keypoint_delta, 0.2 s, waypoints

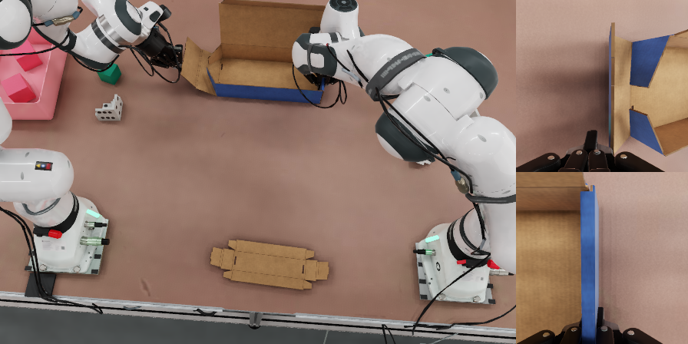R 220 1137 787, 0 100 0, 100 0 -4, 10. L -221 1092 820, 52 85 -2, 85 -52 -6, 0. Camera 1166, 1 92 39, 100 -2 0

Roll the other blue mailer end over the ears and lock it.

R497504496510500500491500500 L474513501498502495497502495
